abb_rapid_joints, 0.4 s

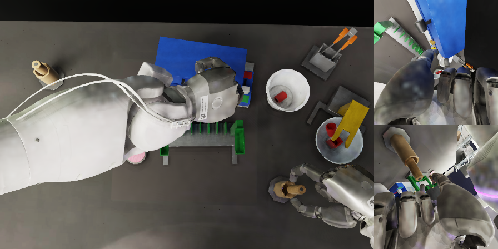R joints 68 -90 -17 117 -86 -17 18, 296 -208 132, -3 67 -74, -100 -3 1, 32, tips -54 -66 200, -50 -106 199, -29 -70 100, -9 -76 95, 9 -85 85. L joints 118 -18 -49 94 -121 -15 -6, 490 -38 193, 54 -7 -84, 25 -94 24, 26, tips -46 79 194, -43 112 193, -23 78 97, -4 79 90, 17 85 83. Camera 302 11 866, 16 1 -99, 4 -100 -1
T_ROB_R: MoveAbsJ [68.3,-89.9,-17.1,116.5,-85.8,-17.0,17.8], vmax, fine, tool0;
T_ROB_R: g_MoveTo 31.7;
T_ROB_R: Set_thumb [-53.9,-66.1,200.1];
T_ROB_R: Set_index [-50.4,-105.5,199.5];
T_ROB_R: Set_middle [-29.2,-70.4,100.1];
T_ROB_R: Set_ring [-9.1,-75.5,95.1];
T_ROB_R: Set_little [8.5,-84.8,84.6];
T_ROB_L: MoveAbsJ [117.8,-18.0,-49.2,94.1,-120.8,-14.8,-6.4], vmax, fine, tool0;
T_ROB_L: g_MoveTo 25.6;
T_ROB_L: Set_thumb [-46.0,79.2,193.5];
T_ROB_L: Set_index [-43.1,111.6,193.0];
T_ROB_L: Set_middle [-23.4,77.6,97.3];
T_ROB_L: Set_ring [-3.7,78.9,90.5];
T_ROB_L: Set_little [16.5,85.3,83.3];

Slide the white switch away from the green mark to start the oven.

T_ROB_R: g_MoveTo 33.8;
T_ROB_R: Set_thumb [-53.8,-66.5,199.9];
T_ROB_R: Set_index [-50.1,-104.8,199.2];
T_ROB_L: MoveAbsJ [131.7,-37.3,-50.8,111.7,-110.1,4.7,-14.8], vmax, fine, tool0;
T_ROB_L: g_MoveTo 27.8;
T_ROB_L: Set_thumb [-45.7,79.8,193.3];
T_ROB_L: Set_index [-42.8,111.0,192.7];
T_ROB_L: Set_middle [-23.5,77.7,97.2];
T_ROB_L: Set_ring [-3.6,78.7,90.6];
